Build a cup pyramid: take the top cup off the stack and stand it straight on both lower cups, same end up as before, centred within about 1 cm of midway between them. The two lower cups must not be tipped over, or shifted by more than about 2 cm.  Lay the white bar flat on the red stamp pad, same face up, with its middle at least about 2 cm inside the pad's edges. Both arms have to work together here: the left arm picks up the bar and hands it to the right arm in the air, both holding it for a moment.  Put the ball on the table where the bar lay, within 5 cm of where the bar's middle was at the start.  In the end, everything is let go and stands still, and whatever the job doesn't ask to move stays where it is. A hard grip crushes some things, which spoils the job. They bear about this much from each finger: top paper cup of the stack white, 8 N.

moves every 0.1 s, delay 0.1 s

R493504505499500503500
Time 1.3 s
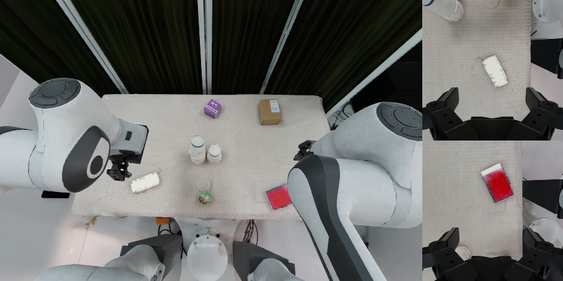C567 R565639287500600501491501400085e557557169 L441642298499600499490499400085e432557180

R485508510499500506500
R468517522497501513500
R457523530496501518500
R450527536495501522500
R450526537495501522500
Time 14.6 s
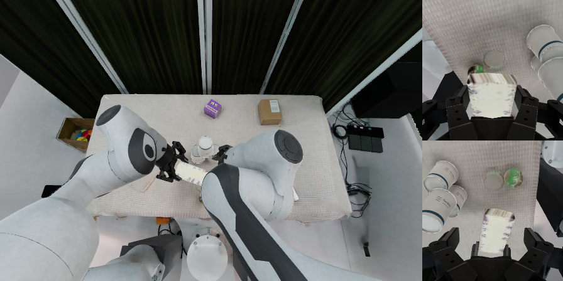C567 R501657293459591508482500402085e560550187 L478668297541591489525500597056e445550204

L505498500500492500490
hold
hold
hold
R497506501
R495512502
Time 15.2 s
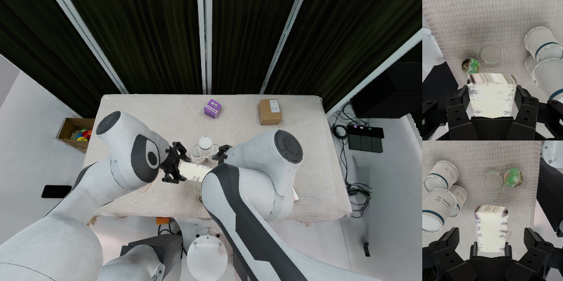C567 R501657293459591508482500402085e560550188 L480668297541591492518501598056e446551200

R490521503
R488525504
R489521504
R492515504
R495507503500500501460
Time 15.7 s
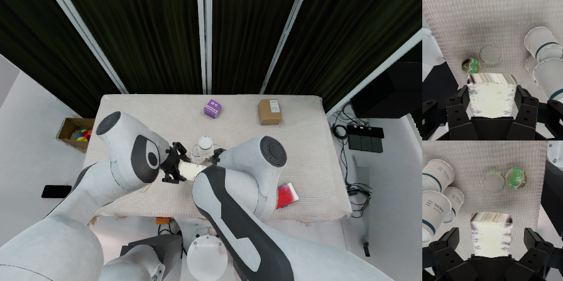C567 R497667294459591508482500402085e557549196 L480668297541591492518500598056e446551199

R497503501500500501460
R498501501500499501460
R499500501501499500460
R499500501500500500460
R499501501500500500460
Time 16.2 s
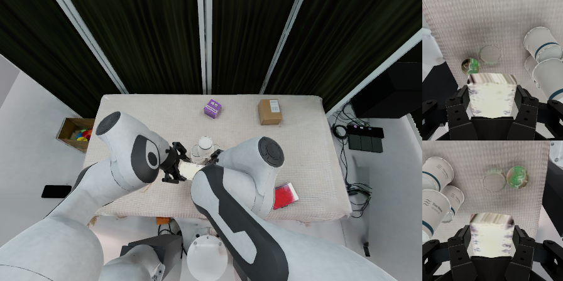C567 R496668294459591508482500402053e557549198 L479668297541591492518500598056e446551199

R500501501500500500460
R500501501500500500460
R500501501500500500460
hold
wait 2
L501499499500500500529
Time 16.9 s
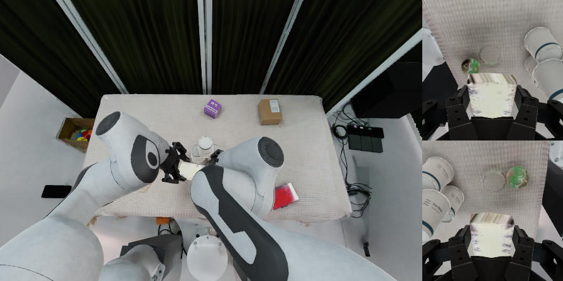C567 R496668294459591508482500402053e557549198 L479668297541591492518500598056e446551199

L501499499500500500529
L501499499500500500529
L499499502501500500521
R508498498 L498501503500500500512
R519499496 L498501502
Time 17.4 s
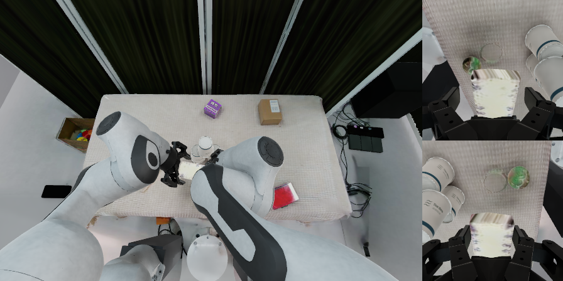C567 R496668295459591508482500402053e557549198 L480667296542591492519501598083e446551198

R543503492500498501490 L498501502
R558506490500495500490 L498500502
R567512491500491500490 L498500502
R565515493499489500490 L498500502
R563518494499488500490 L501507498501500503500
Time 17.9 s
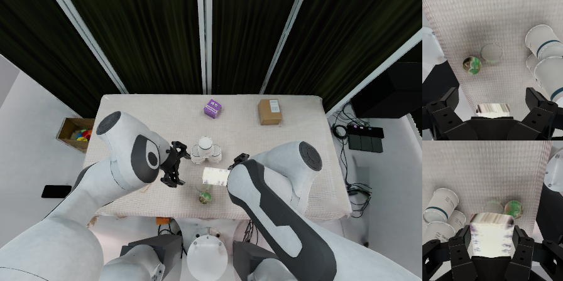C567 R524673291458591504493501400053e561549193 L480667296542590491519501598085e447551199

R565518494499487500490 L505513495500500506500
R564517494500488500490 L511522489500500510500
R564517495499488500490 L515525487500500512500
R564518495499488500490 L515528486500500513500
R563518495499487500490 L515528485500500513500
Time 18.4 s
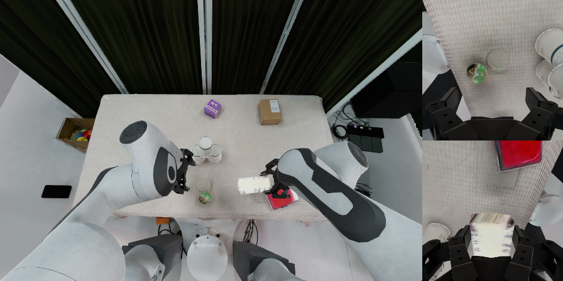C567 R554681288459591495513501401053e564549201 L485676291529595490519504598085e448551200

R564518495500487501490 L514527487500500513500
R563519494499488500490 L514527487500500513500
R552531495499490500490 L515527487500501513500
R540543497499492500490 L515527487500501512500
R518541498499496500490 L513521491500500510500
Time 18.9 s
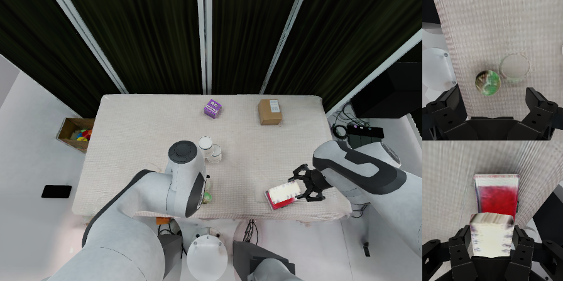C567 R586697284460591486534500406053e569551222 L493691282504599489519510598085e452551209

R506530501 L509517493500500508500
R498509502 L505508499501500504500
R498501501 L503503501e504501503
L500500502
hold
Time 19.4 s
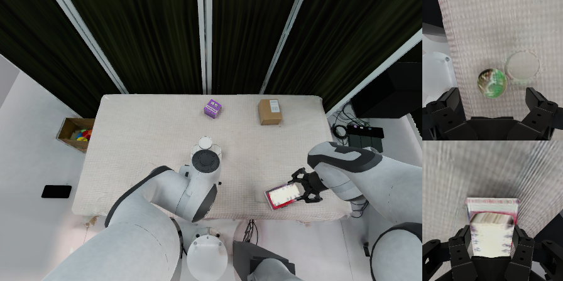C567 R588704285461591485535500406053e570554234 L495695280497599490518511598085e454550216

hold
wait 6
R500507500
R499515500
R499518501
R499515502
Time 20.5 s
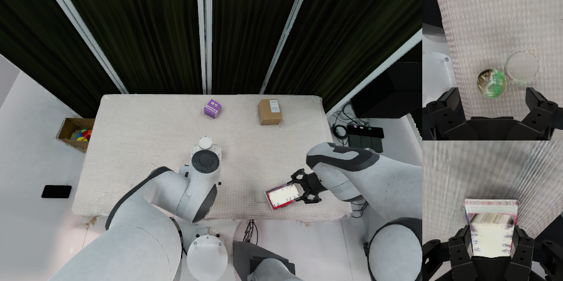C567 R587708284461591485535499406053e570555236 L495695280497599490518510598085e454551215

R500505503
R501502502
R500502501
R500502501
R500502501
R501502501
R501502501
R501502501
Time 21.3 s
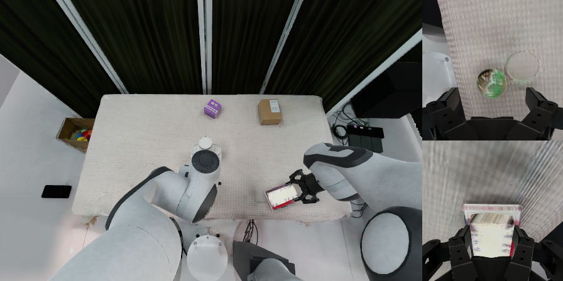C567 R587709284461591485535500406053e571556238 L495695280497599490518510598085e454551216

R500502501
R500502501
R500502501
R501502501
R501502501
R500502501500500500531 L501508499
R500502501500500500531 L503516497
R500502501500500500531 L504528496
R500501500500500500524 L503534497
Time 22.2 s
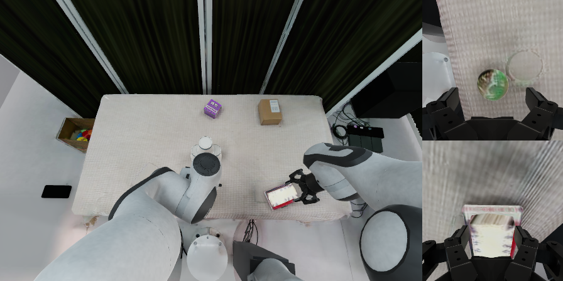C567 R587710285461591485535500406069e571556238 L496701279496599490518510598085e453551222

R502493501501500500516 L502530499
R504486501501500500507 L499527498e515510528
R510468503 L501522496501500502460e519508517
R514456503 L496522498500500502460e516508518
R516450504 L493518502500500502460e513507514
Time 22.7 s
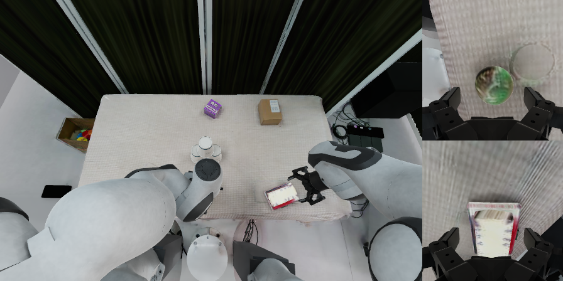C567 R590703286461591486535501406085e571555233 L498708277498599489518511598076e451552236

R515452503 L496508503500500501460
R510467501 L501499502500500500460
R507478501 L499498501500500500460
R502493498 L499500500500500501460
R501498498 L500500499500500501460
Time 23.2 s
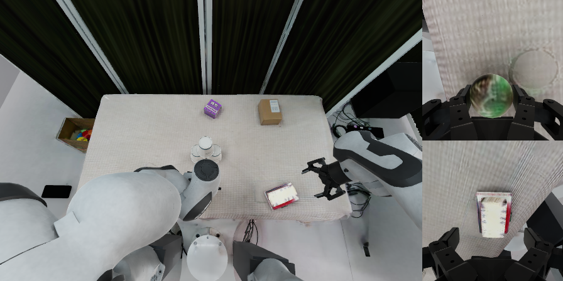C567 R596685288461591486535501406085e570551220 L496711278497599490518511598049e453554239

R500499498 L500500500500500500460
hold
hold
hold
hold
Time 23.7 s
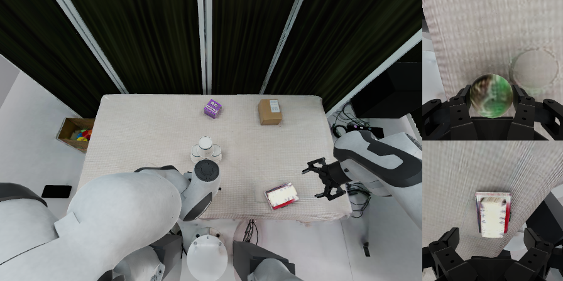C567 R596685288461591486535501406085e570551220 L497711278498599490518511598049e454554239

hold
hold
L499491500
L499482500
L486467503
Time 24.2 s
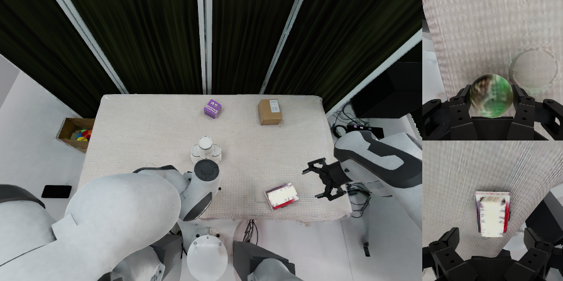C567 R596685288461591486535500406085e570550220 L496709278498599490518511598049e452553237

L473459505
L451472510
L440489513
L435504514
L437502516
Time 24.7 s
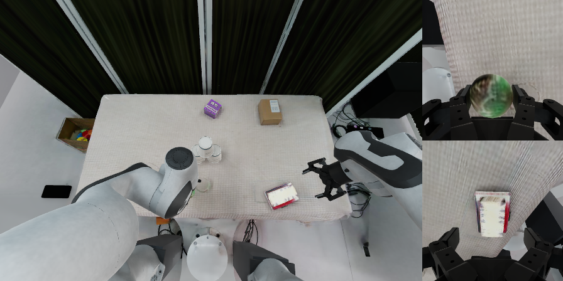C567 R596685288461591486535500406085e570550220 L476697283498599489518511598049e441549220

L439498516
L439499515
L438500515
L438500515
L445511514
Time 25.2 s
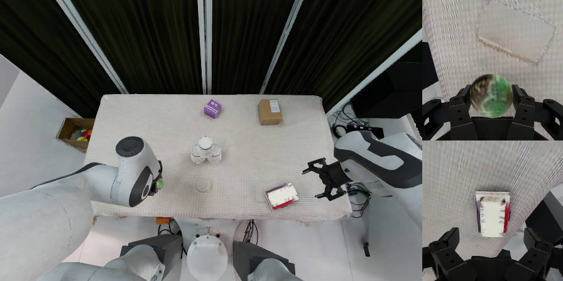C567 R596685288461591486535500406085e570550220 L444697291498599490518510598049e436549221

L453524512
L477532508
L494532504
L504520502
L502513501
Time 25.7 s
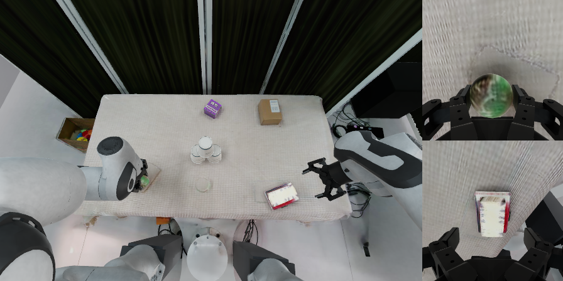C567 R596685288461591486535500406085e570550220 L429710294498599489519511598049e434551237

L500504502
hold
hold
hold
L500501501500500500536
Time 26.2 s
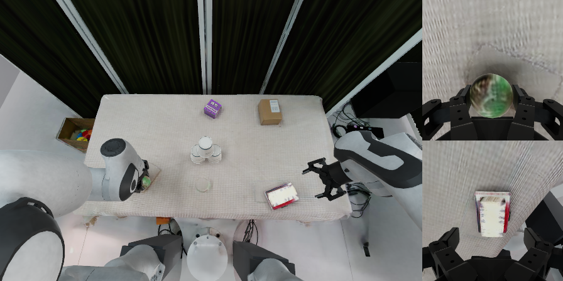C567 R596685288461591486535500406085e570550220 L429711294498599490518511598049e434552241

L500502500500500500536
L500502500500500500536
L500501500500500500527
L500493501500500500518
L500486502500500500509
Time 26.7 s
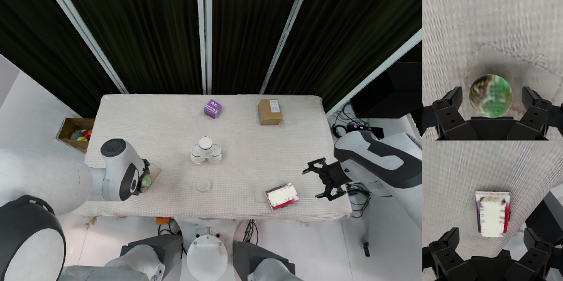C567 R596685288461591486535500406085e570550220 L429711295497599490518511598080e434552239

L501468503
L501456503
L501449503
L501451503
L501466502
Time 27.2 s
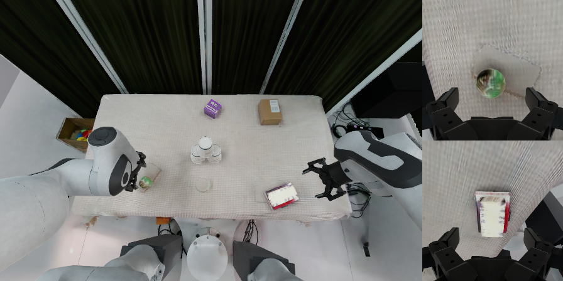C567 R596685288461591486535500406085e570550220 L430690297498599490518510598085e433549220

L501478501
L501493499
hold
hold
hold
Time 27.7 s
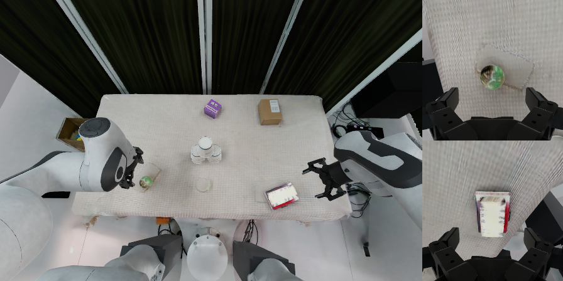C567 R596685288461591486535500406085e570550220 L430685297498599490518511598085e433549211

hold
hold
hold
hold
hold
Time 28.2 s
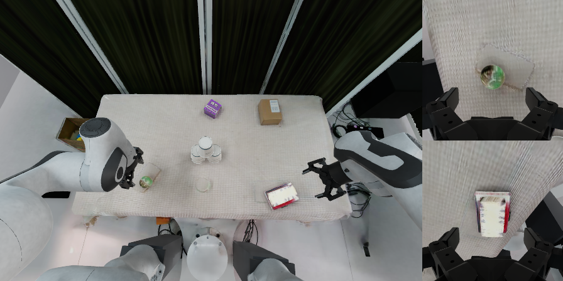C567 R596685288461591486535500406085e570550220 L430685297498599490518511598085e433549211

hold
hold
hold
hold
hold
